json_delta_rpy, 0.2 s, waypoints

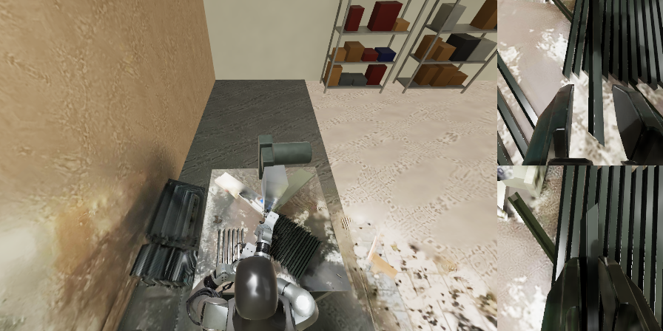R 379 -85 65, 46 -36 -81, -59 -81 2, 12. L 253 10 88, 65 -47 -59, -58 -81 0, 29. Camera -53 14 1055, 66 1 -75, -1 -100 -3

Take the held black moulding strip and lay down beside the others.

{"right": {"position": {"x": 2.0, "y": 1.7, "z": 2.9}, "rotation": {"roll": 0.0, "pitch": -0.5, "yaw": 0.1}, "grip": 0.00}, "left": {"position": {"x": 0.2, "y": -1.5, "z": 0.4}, "rotation": {"roll": 0.3, "pitch": -0.2, "yaw": -0.3}, "grip": 0.37}}
